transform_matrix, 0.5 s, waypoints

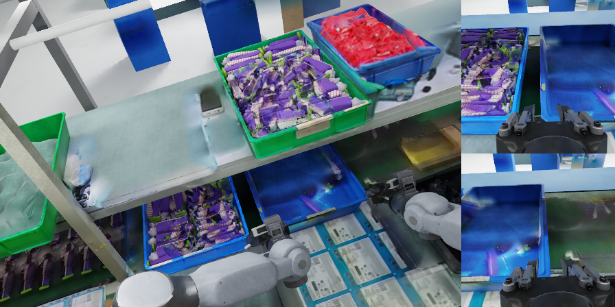R 740 -330 159, 83 9 -55, 11 -99 0, 37. L 701 12 150, 82 9 -57, 12 -99 0, 38. Camera 1 7 1096, 75 6 -66, -12 -97 -22
right matrix: 0.551 0.107 0.828 0.740 0.059 -0.994 0.089 -0.330 0.832 0.000 -0.554 0.159; gripper: 0.037
left matrix: 0.565 0.115 0.817 0.701 0.068 -0.993 0.093 0.012 0.822 0.003 -0.569 0.150; gripper: 0.038

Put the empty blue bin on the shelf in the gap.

right matrix: 0.567 0.118 0.815 0.735 0.065 -0.993 0.099 -0.326 0.821 -0.004 -0.571 0.148; gripper: 0.039
left matrix: 0.574 0.115 0.811 0.698 0.062 -0.993 0.097 0.014 0.816 -0.006 -0.577 0.144
